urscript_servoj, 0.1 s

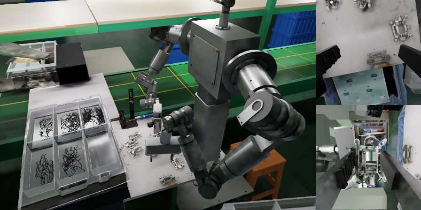R joints 117 -73 -145 -91 37 10 82, 297 82 170, 35 94 -1, -1 -1 -100, 39. L joints 58 87 -53 -115 -36 126 29, 320 201 125, -2 -29 -96, -97 23 -5, 94. Camera 608 947 985, -28 -78 -56, -94 34 0
servoj([2.0431, -1.2688, -2.5258, -1.5797, 0.6443, 0.1799, 1.4393]) # right
rq_move(152) # right
servoj([1.0047, 1.5134, -0.9247, -1.9993, -0.6330, 2.2075, 0.4984]) # left
rq_move(6) # left

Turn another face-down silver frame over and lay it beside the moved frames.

rq_move(186) # right
servoj([1.0373, 1.5046, -1.0289, -1.9928, -0.7001, 2.1218, 0.6243]) # left
rq_move(7) # left
